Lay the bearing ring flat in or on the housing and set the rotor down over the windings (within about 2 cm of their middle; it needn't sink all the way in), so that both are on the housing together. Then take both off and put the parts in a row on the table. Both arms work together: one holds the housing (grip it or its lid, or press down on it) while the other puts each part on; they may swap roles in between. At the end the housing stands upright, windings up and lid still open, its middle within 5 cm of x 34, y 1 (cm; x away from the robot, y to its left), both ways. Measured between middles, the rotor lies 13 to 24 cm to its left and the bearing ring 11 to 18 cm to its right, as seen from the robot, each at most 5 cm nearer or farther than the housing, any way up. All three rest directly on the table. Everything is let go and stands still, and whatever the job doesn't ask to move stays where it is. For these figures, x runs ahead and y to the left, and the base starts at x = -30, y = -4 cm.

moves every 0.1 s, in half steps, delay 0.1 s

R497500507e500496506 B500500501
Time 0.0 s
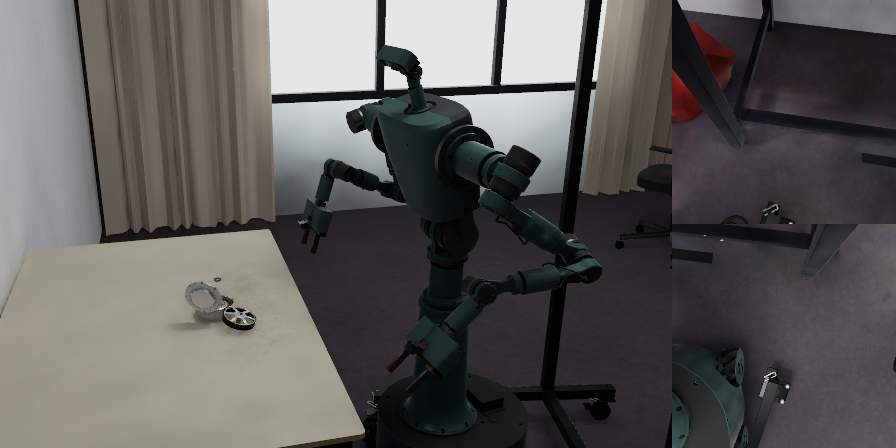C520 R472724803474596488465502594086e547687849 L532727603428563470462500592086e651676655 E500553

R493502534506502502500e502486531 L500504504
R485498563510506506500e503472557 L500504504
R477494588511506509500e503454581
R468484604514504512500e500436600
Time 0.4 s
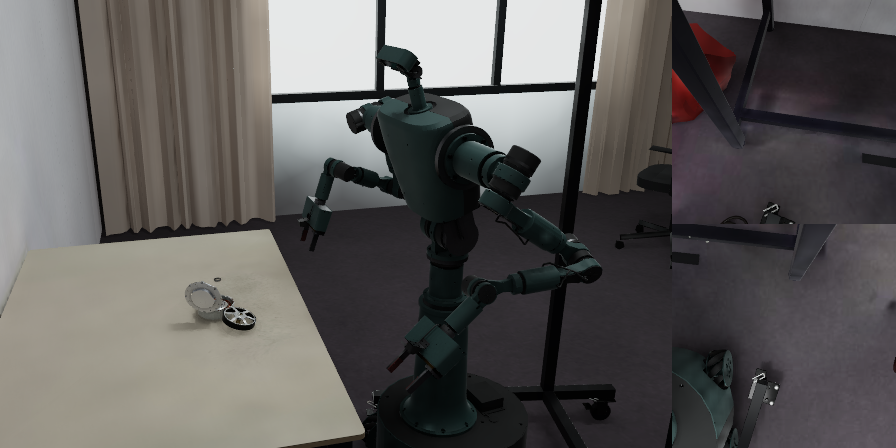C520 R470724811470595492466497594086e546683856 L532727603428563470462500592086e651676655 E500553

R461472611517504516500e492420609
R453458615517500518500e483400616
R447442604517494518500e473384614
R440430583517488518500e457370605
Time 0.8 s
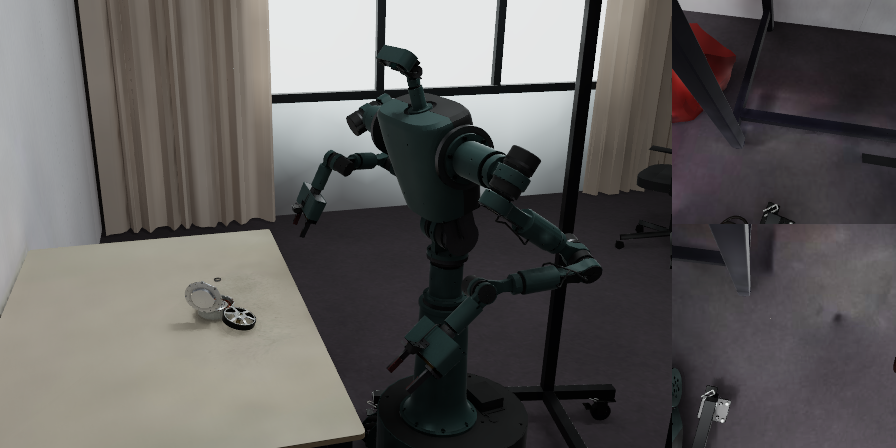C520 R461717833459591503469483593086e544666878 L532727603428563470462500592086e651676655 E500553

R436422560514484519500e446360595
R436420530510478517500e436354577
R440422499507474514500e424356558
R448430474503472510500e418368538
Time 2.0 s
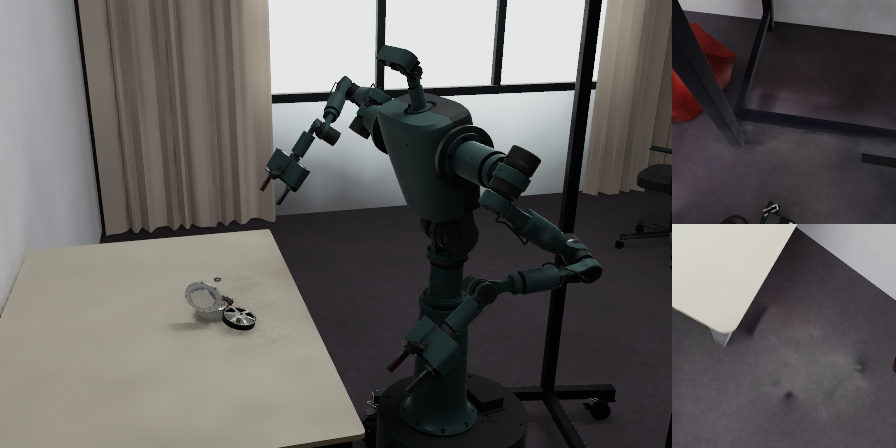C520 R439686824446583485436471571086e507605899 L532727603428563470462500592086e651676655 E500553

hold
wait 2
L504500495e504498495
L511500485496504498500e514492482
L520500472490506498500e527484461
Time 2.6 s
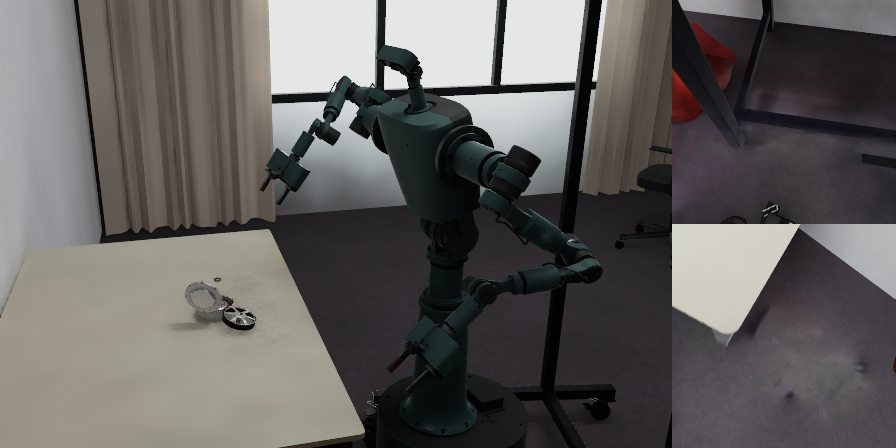C520 R439686824446583485435471571086e507604899 L532727603428563471462500592086e652675653 E500553

L528498458486510498500e537474442
L533492446482514497500e542464424
L530482439481518499500e543456407
L521472433478524500500e539446395
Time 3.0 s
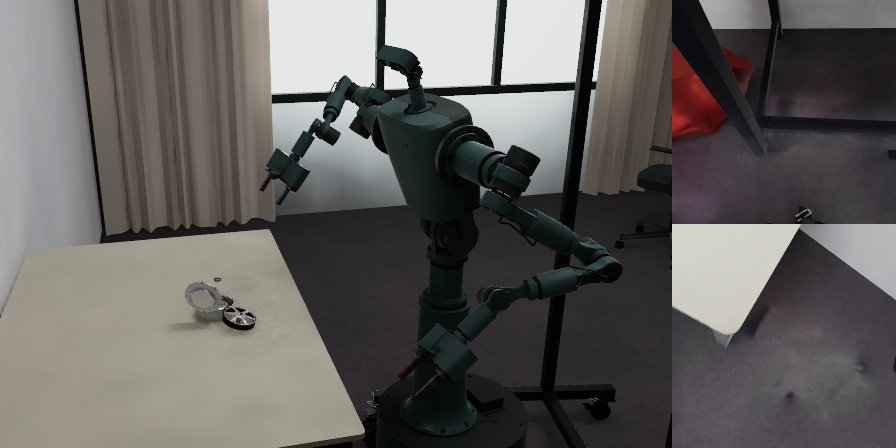C520 R439686823446583484435471570086e507604899 L538725593426560470470511595086e659669640 E500553

L510458433478528502500e533436384
L495444439479530504500e521430377
L477432450480534507500e507424373
L457420467482540508500e490422373
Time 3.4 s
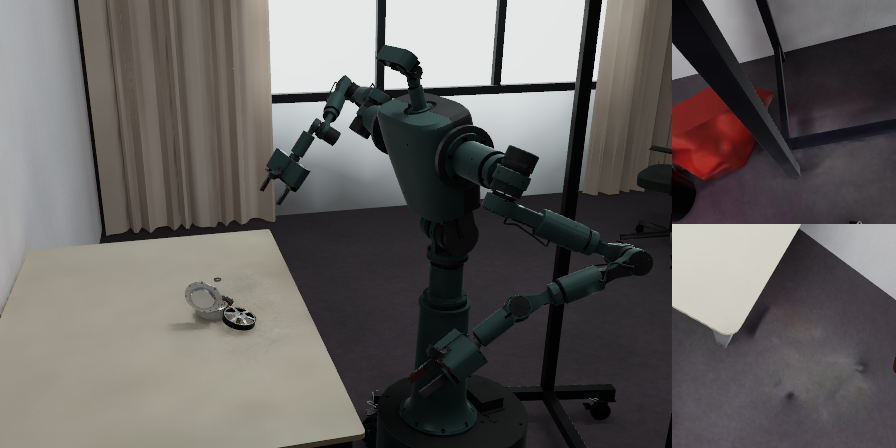C520 R439686823446583484435471570086e507604899 L538715579419553476489525596086e664656616 E500553

L438410488484544508500e474424375
L427408513488546513500e458426381
L422408537492548514500e447432392
L420408558495550513500e435436400
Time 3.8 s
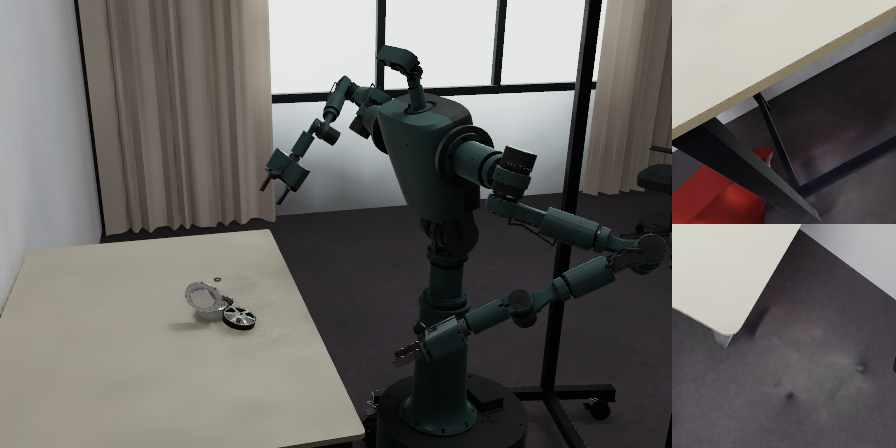C520 R439686823446583484435471570086e507604899 L525696579411545499516535592086e659640591 E500553

L423412576501548513500e429444410
L433420589504546512500e426456426
L444428594506542511500e430466439
L457436588507538509500e436474452
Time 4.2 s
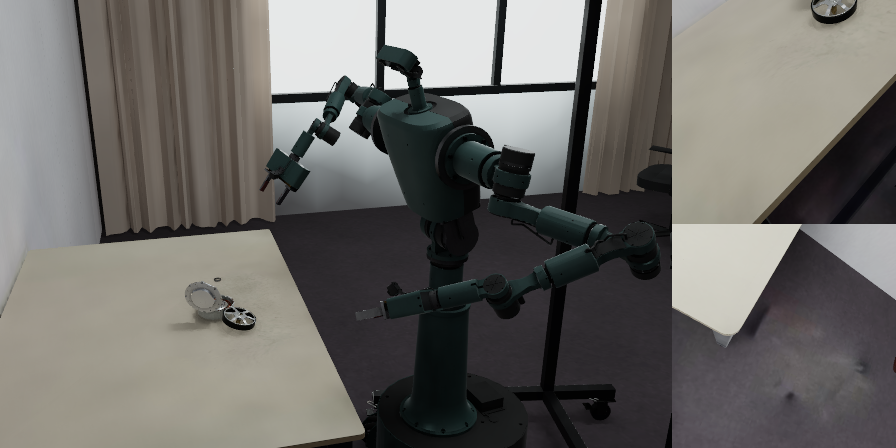C520 R439686823446583484435471570086e507604899 L510677595412535530543538582086e645629573 E500553

L469448576508530508500e445480465
L481464557505522504500e460488477
L489480537504514502500e476494486
L497494514e492498494
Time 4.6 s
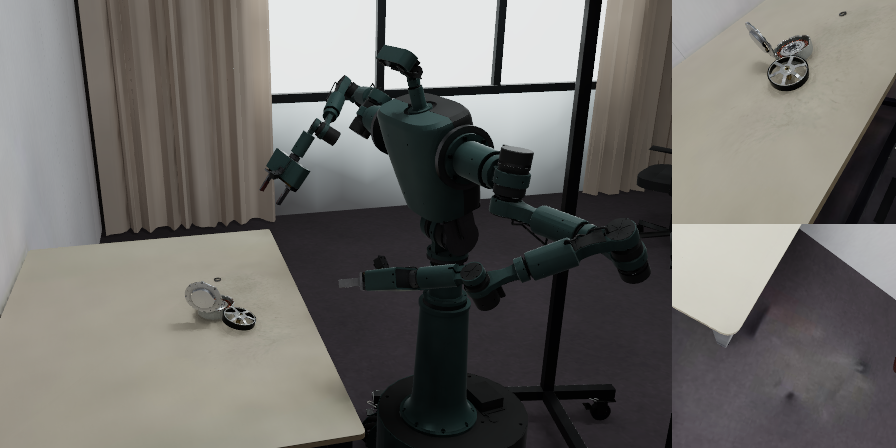C520 R439686823446583484435471570086e507604899 L504667609418530549557536574086e634626566 E500553

hold
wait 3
B505500500
B510500500
B515500500
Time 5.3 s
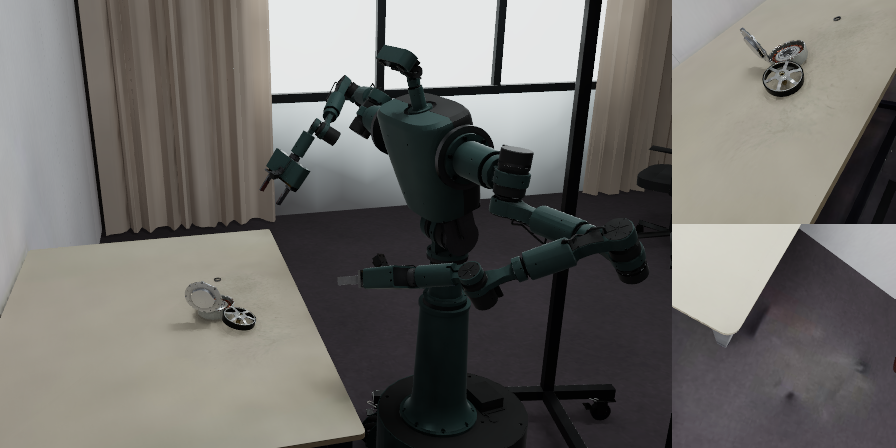C520 R439686823446583484435471571086e507604899 L504667610419529550558536573086e633625565 E500553

B518500500
B519500500
B519500500
B519500500
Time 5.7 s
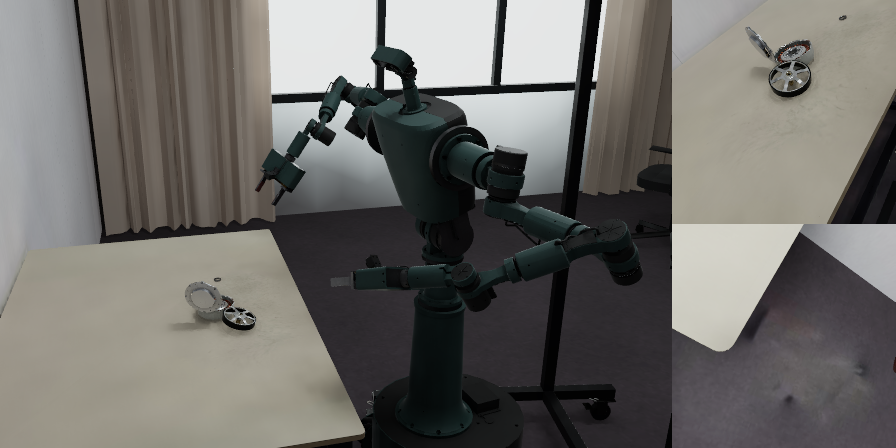C520 R434686822446583484435471571086e503604897 L500667609419529550558536573086e629625564 E500553

B518500500
B518500500
B518500500
B519500500
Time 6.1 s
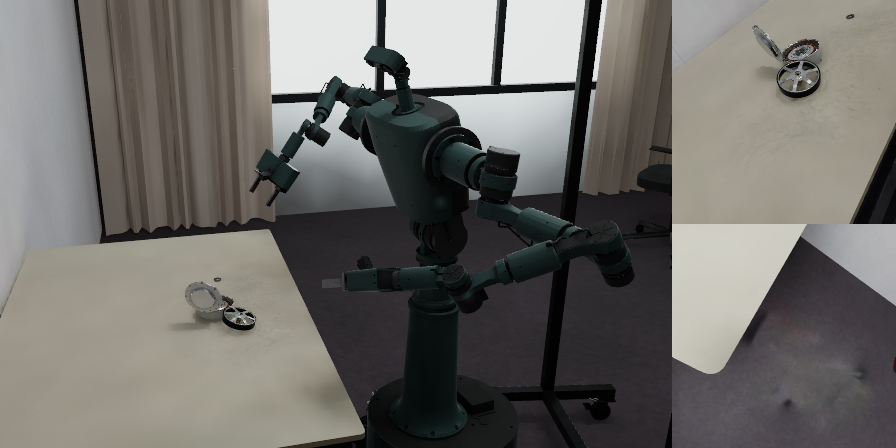C520 R430686820446583484435471571086e498604895 L495667607419529550558536573086e624625562 E500553

B519500500
B519500500
B519500500
B519499500
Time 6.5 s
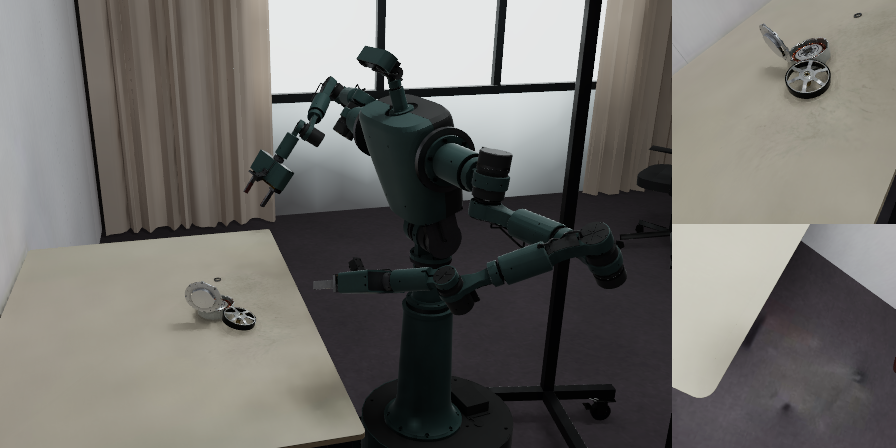C520 R425686818446583484435471571086e493604893 L490667605419529550558536573086e620625560 E500553

B519499500
B518499500
B518499500
B518499500
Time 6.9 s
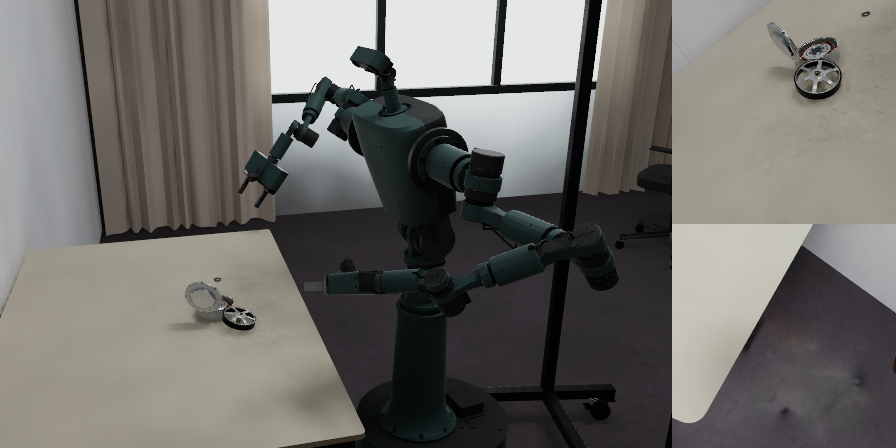C520 R420686816446583484435471571086e489604891 L486667603419529550558536573086e615625558 E500553

B519499500
B519499500
B519499500
B519499500
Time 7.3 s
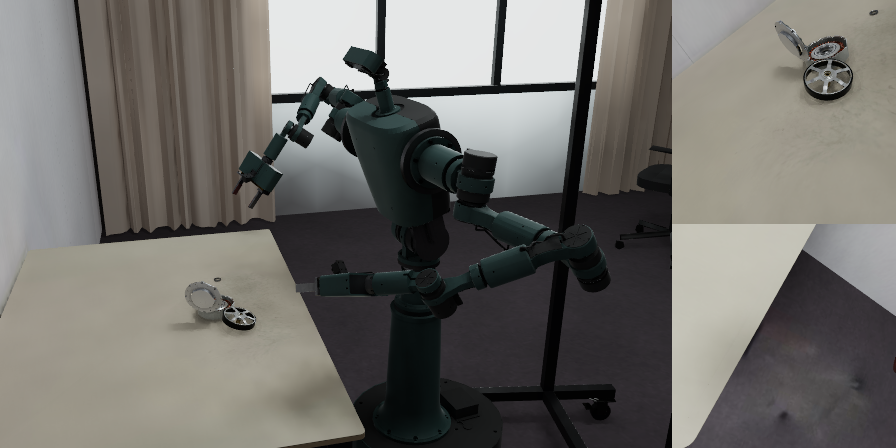C520 R416686814446583484435471571086e484604890 L481667601419529550558536573086e610625556 E500553

B519499500
B519499500
B519499500
B518499500
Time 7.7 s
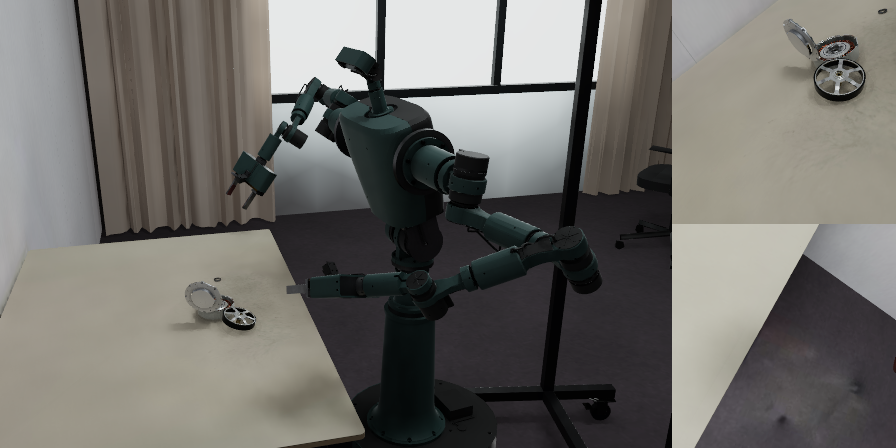C520 R411686812446583484435471571086e479604888 L476667599419529550558536573086e605625554 E500553

B518499500
B518499500
B514499500
B509499500
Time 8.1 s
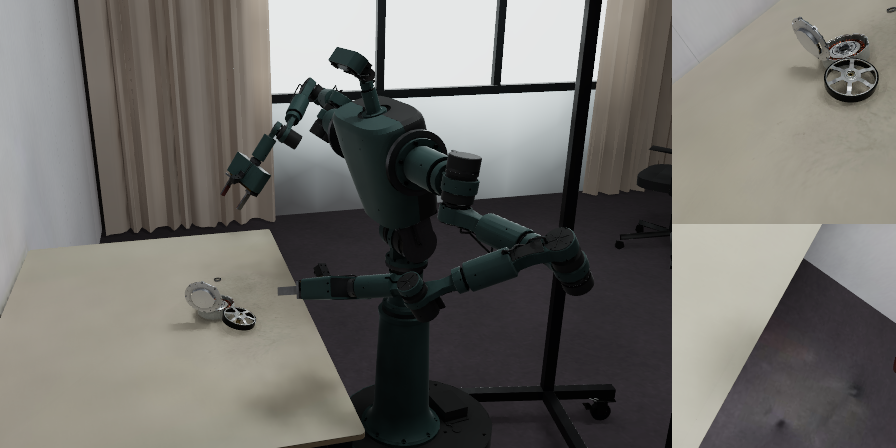C520 R406686810446583484435471571086e475604886 L472667597419529550558536573086e601625553 E500553

hold
hold
hold
hold
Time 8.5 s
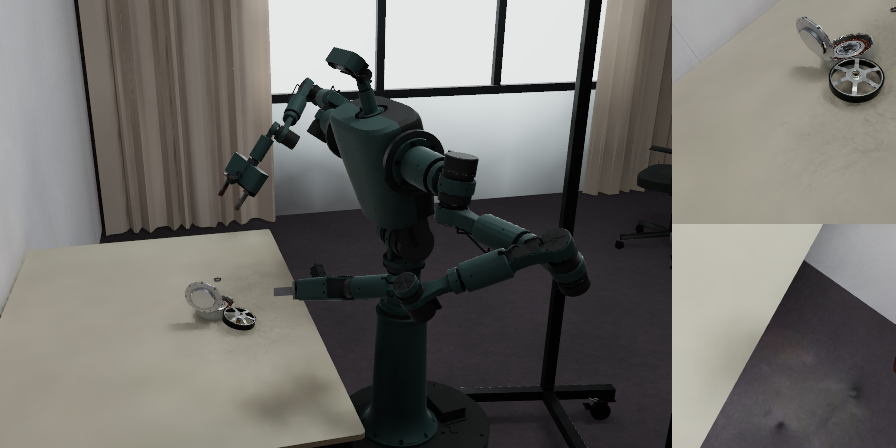C520 R405686810446583484435471571086e473604885 L470667597419529550558536573086e599625552 E500553

R494498498501498503500e494496498
R480494492502494505500e483486495
R461488484504486510500e470476490
R445480475508476516500e459466485
R433474462509468519500e447456476
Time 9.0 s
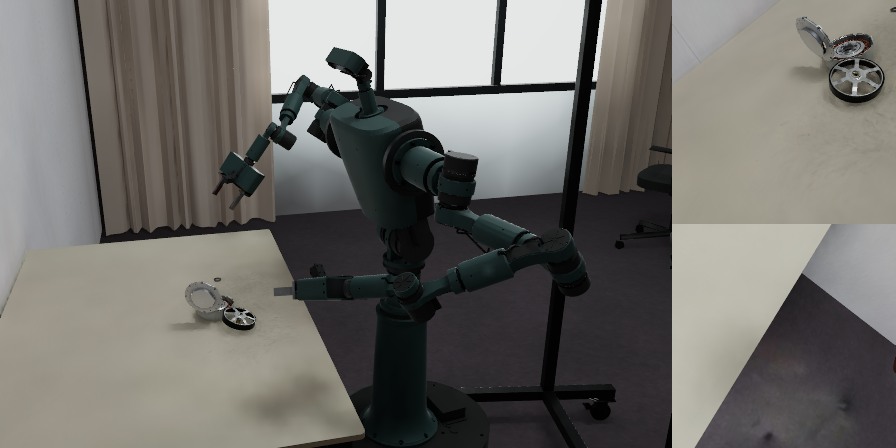C520 R399684807443580482432466565086e468600883 L470667597419529550558536573086e599625552 E500553

R427470442511458522500e434450466
R428470423514450525500e423446456
R435474404516442524500e416444442
R446474385519434523500e410442429
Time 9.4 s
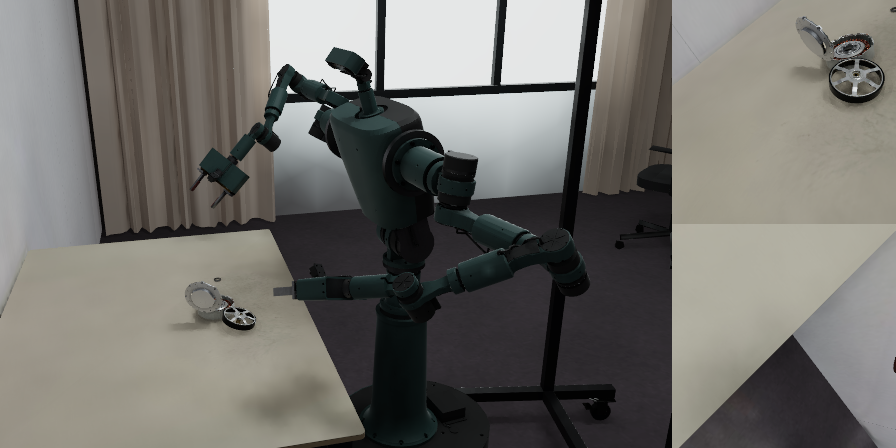C520 R384678794438572469422449537086e454590875 L470667597419529550558536573086e599625552 E500553

R466486372518428518500e410448418
R487498358523422514500e408452402
R510512355528418511500e409460389
R530526357529416509500e414468378
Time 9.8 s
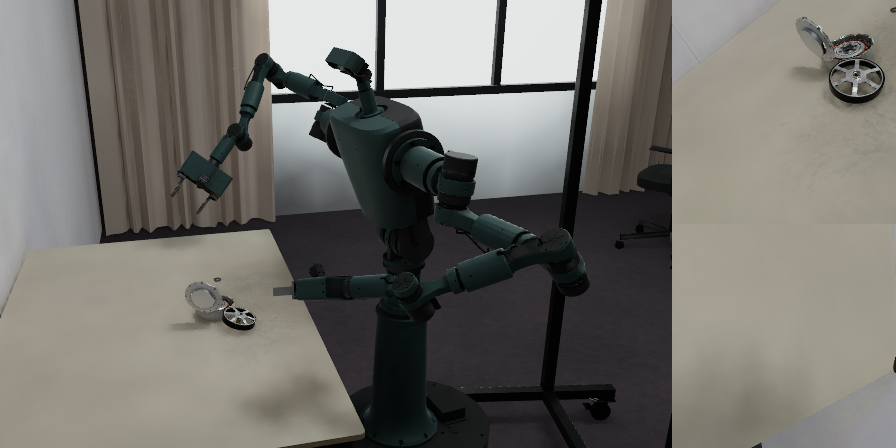C520 R378676766452571449424437484086e435579857 L470667597419529550558536573086e599625552 E500553

R547538368532416507500e424476369
R559548382537416504500e433486362
R566552397538418503500e443496358
R568554413538424503500e456504359
